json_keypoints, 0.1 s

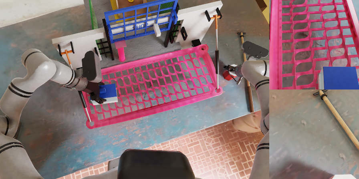R 507 -433 53, 35 -17 -92, -43 -90 1, 64. L 343 165 197, 4 -38 -92, -98 -18 4, 63. Camera 117 27 992, 29 1 -96, 3 -100 0
{"right": {"points": [465.5, -412.1, 163.9, 525.2, -394.5, 53.0, 489.3, -470.6, 53.6]}, "left": {"points": [338.6, 210.9, 308.2, 302.1, 157.4, 198.9, 384.0, 172.8, 195.9]}}

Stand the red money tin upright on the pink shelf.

{"right": {"points": [466.6, -411.1, 163.5, 526.4, -393.4, 52.7, 490.5, -469.5, 53.1]}, "left": {"points": [338.4, 210.8, 308.0, 301.6, 157.3, 198.7, 384.3, 172.8, 195.7]}}
